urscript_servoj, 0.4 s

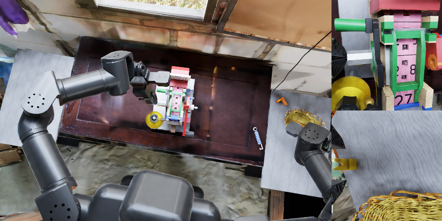R joints -69 -75 103 -90 9 55 68, 309 -633 72, -25 -43 -87, 87 -50 0, 46. L joints -93 39 -107 -97 48 44 -53, 415 88 147, -24 -35 -91, -97 5 24, 0. Camera 148 -8 1376, 19 3 -98, 16 -99 0
servoj([-1.2023, -1.3046, 1.8042, -1.5789, 0.1511, 0.9567, 1.1794]) # right
rq_move(131) # right
servoj([-1.6203, 0.6738, -1.8681, -1.7008, 0.8378, 0.7638, -0.9246]) # left
rq_move(255) # left

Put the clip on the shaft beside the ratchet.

servoj([-1.1459, -1.2693, 1.7971, -1.4826, 0.0777, 0.9127, 1.0901]) # right
